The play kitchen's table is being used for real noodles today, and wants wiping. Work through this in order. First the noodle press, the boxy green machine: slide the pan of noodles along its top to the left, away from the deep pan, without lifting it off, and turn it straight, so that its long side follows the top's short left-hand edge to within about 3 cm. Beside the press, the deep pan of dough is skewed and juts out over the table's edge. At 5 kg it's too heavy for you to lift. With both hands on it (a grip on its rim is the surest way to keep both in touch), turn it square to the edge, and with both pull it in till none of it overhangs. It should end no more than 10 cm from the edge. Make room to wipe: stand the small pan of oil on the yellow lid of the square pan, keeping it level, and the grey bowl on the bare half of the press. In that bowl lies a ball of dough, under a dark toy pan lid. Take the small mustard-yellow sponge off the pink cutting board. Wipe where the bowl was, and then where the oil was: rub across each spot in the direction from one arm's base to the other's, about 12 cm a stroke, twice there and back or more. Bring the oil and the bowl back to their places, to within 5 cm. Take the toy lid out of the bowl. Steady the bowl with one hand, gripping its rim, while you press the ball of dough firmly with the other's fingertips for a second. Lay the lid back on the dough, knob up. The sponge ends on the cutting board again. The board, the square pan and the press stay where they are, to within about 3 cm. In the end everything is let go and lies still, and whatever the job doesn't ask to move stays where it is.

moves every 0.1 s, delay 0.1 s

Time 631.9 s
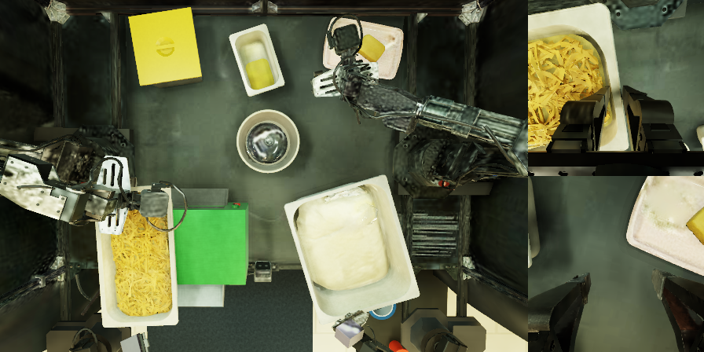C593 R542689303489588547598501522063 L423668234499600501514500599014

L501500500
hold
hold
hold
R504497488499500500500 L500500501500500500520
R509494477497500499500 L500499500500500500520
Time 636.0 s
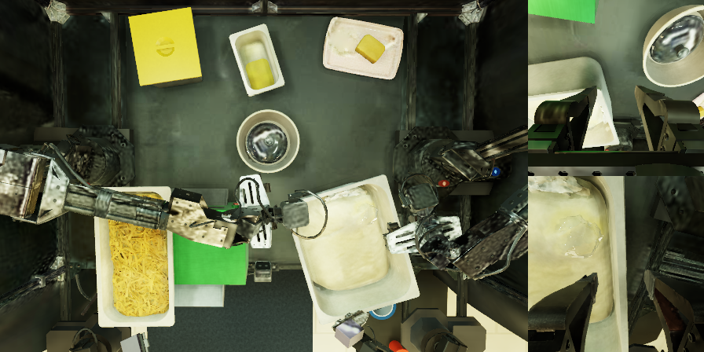C593 R580674207500599510597498524048 L503672225536593509487495599046

R511500463495498499500 L540494506499492491500
R511499463495498499500 L540493505499492491500
R508499475497499499500 L528491506498494492500
R507498477 L526490507498495492500
R506499478497500499500 L527488507498494492500
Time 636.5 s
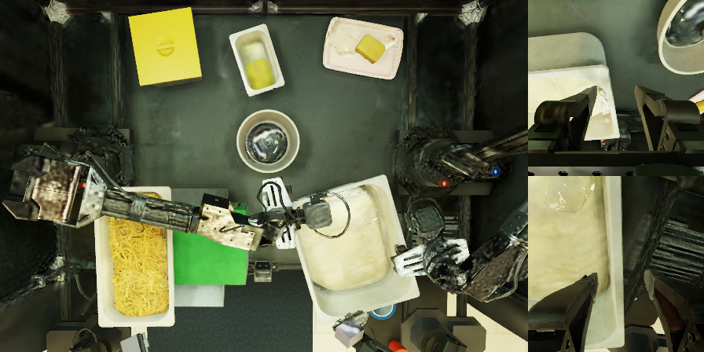C593 R584675195501600505597498525048 L516676223541590512481495598046

R508499476497498499500 L527489508498494493500
R505498483 L520487508498495494500
R502498490 L517486509498495494500
R500498495 L517485509498494494500
R499498496 L517485509498494493500
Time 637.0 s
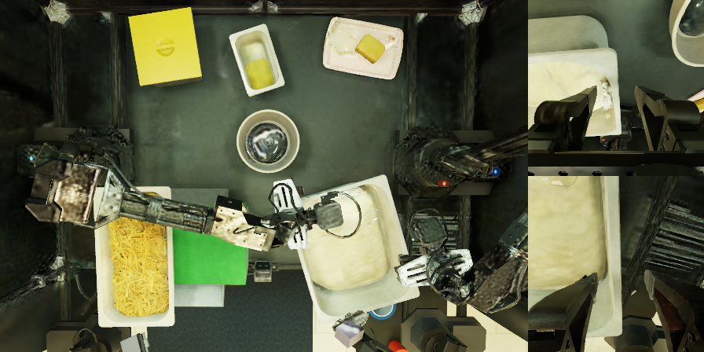C593 R586675189502600503597497526048 L524677222544589513479496598046

R499498496 L516485509498495494500
R499498496 L515485509498496494500
R500498497 L515485509498495494500
R500499498 L515485510499495494500
L513484510498496494500
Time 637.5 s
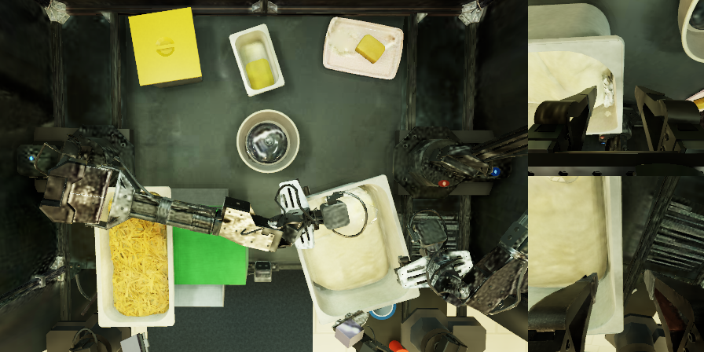C593 R586675188502600502597498526048 L527679222546588514477496597046

L509482510498496495500
L508482510498496495500
L507482510498496496500
L506482510498496496500
L506483510498496496500
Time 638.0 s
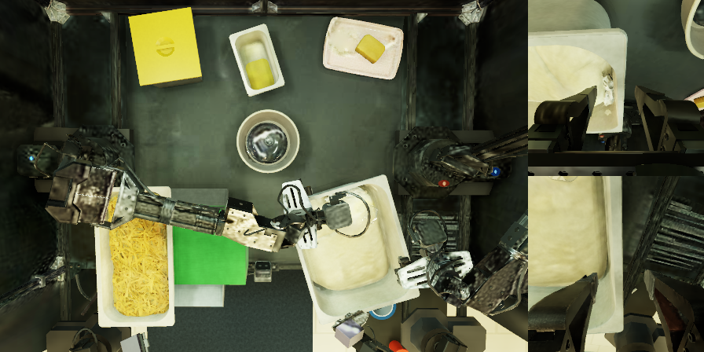C593 R586675188502600502597498526048 L529678223547587514476497597046

L504485508498497496500
L503487505499498497500
L502488501499500497500
L500490499
L500493499
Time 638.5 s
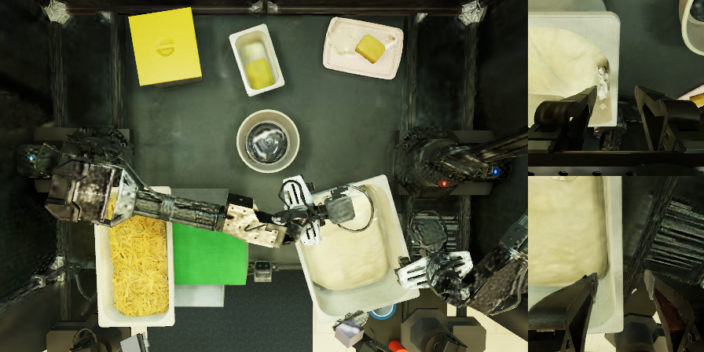C593 R586675188502600502597497526048 L530675225549586514473499596046

L500497500
hold
hold
R500509500 L499509501
R500517500 L499517500
R501518502 L499519500
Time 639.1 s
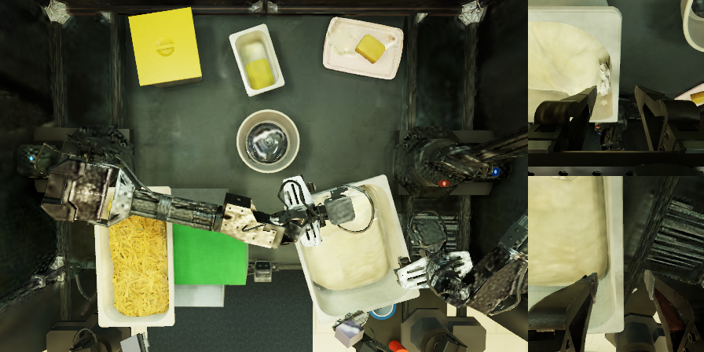C593 R586676187502600501597498526048 L530676224550586514474500596046

R501518503 L499519501
R502517504 L499519501
R502517504 L499520502
R501514504 L498519501
R502511504 L498517501
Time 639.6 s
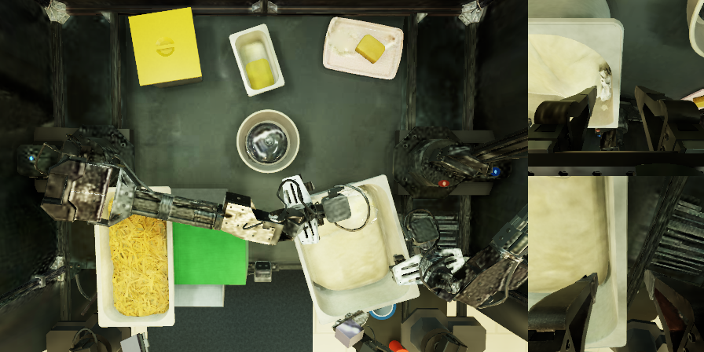C593 R586681187502600501597498526048 L530679224551585513474501596046

R501510504 L498517502
R501511504 L498519501
R502513505 L498520501
R502512505 L498520501501500503500
R502509505501501499477 L498519501501499503478
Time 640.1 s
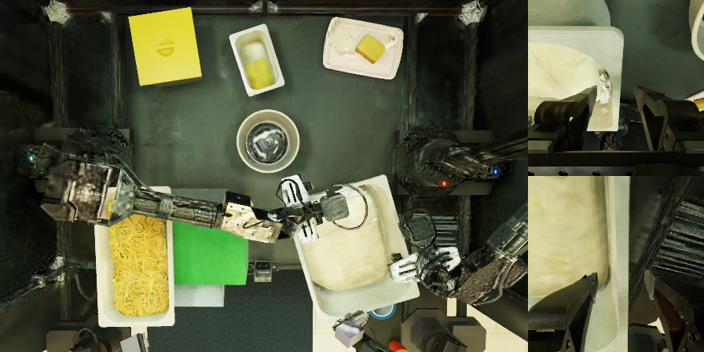C593 R586684187502600501597498526048 L530681224552585513474501596046

R501507505501501499477 L498518501501500503478
R501505504501501500488 L498518500502500503488
R501504504 L498518501502500503500
R502504505 L498517501502500504500
R502504504 L497518500501500504500
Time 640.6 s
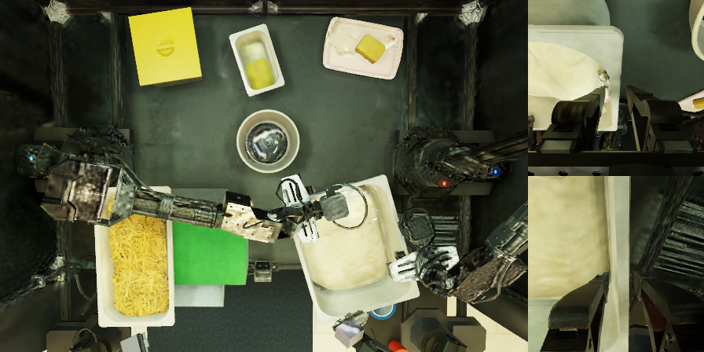C593 R586685187501600501597498526025 L530683225551585514473501596025

R501503503 L498513500
R501502502501500500475 L499507500501500501476
R500501501500500500475 L500504499500500501476
R502501501501500499489 L499503501501500501488
R504501501501500498492 L499502502501501501491
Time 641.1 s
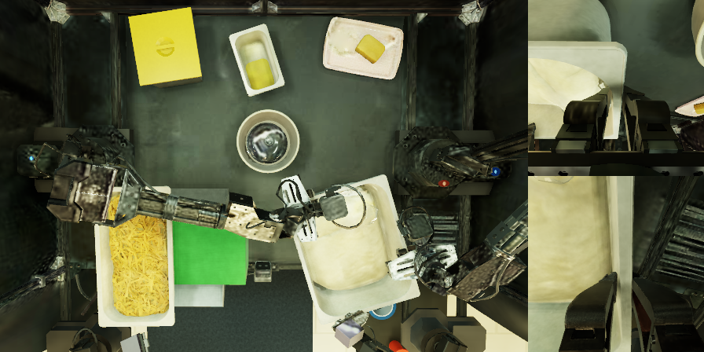C593 R585686188500600501597500526009 L530685224550585514473500596010

R503501501501500498492 L499502502501501501491
R503501501501500498492 L499502502501500501491
R503501501 L499502502
R503501501 L499502502
R503501501 L499502502
R503501501 L499502502
R503501501 L499502502
R503501501 L499502502
R503501501 L499502502
R503501501 L499502502
R503501501 L500501504501501501491
R503501500500502498492 L502500507
R504501499501504498492 L505501511501504501491
R504501497501505498492 L508500514501505500491
R504500495500508499492 L513500517501506500491
R505500493500509499492 L516500520500506499490
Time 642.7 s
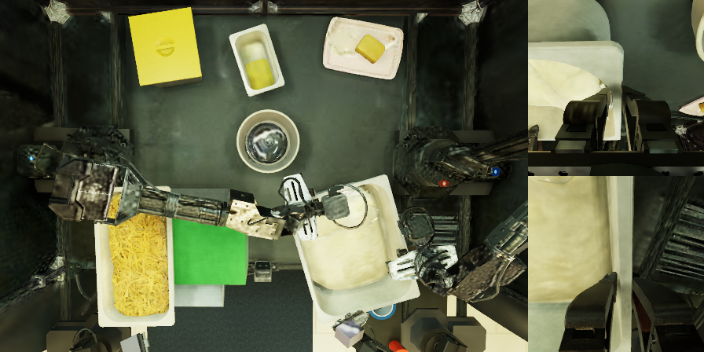C593 R586686188500600502597499524010 L531685225550586511478500597010

R504500491500510499492 L518500521500507499490
R503500490500511499492 L519500522500507499490
R502500489500511499492 L520500523500507499490
R502500488500511499492 L521500523501507499490
R501500487499511499492 L520499521501507499490
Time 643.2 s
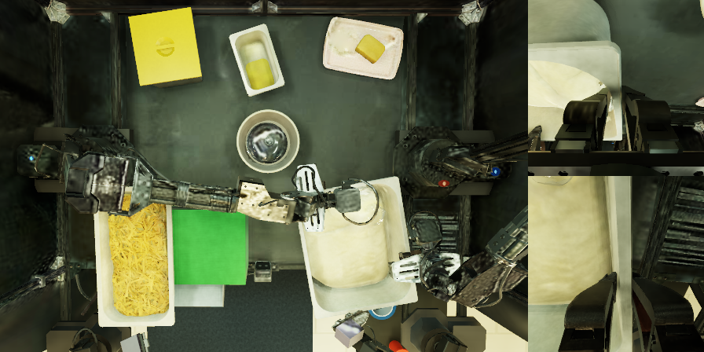C593 R587686185501600503600499509010 L538685228551586503493500600010

R500500487499511499492 L520501521501506499490
R500500490499510500492 L518501522500505499490
R499500493499509500491 L517500524500505499490
R499500499499507500491 L515500527500503499490
R498500504499506500491 L513501532500502499490
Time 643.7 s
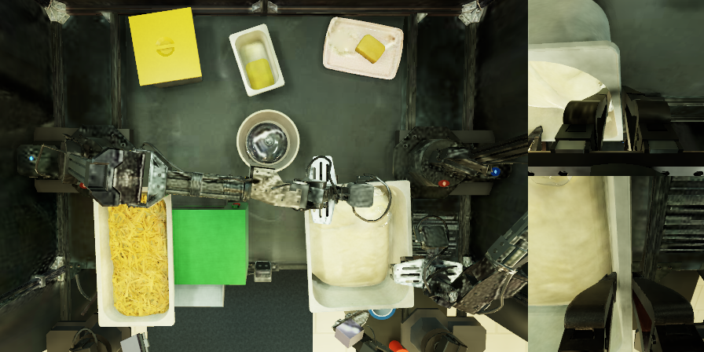C593 R588686182501600503600499499010 L543685230550586498504500600011

R499500512499505500491 L510500536
R498500519499504500491 L507501542
R498500525500503500492 L506500548501497499490
R497500528500503500492 L505500551502496499490
R496500529501503500492 L505500552502496499490
